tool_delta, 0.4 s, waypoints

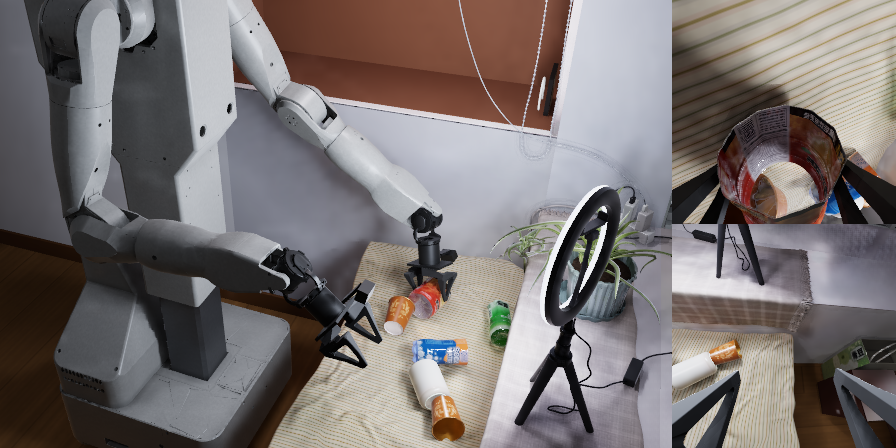R 62 996 1034, 72 59 -38, -36 -15 -92, 89. L 256 1282 1539, 9 92 -38, 75 -31 -59, 81. Base. Camera 1323, 0 56 83, 100 0 0

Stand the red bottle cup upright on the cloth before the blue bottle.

R500500500500500500501 L504501499500500500495 B500500500
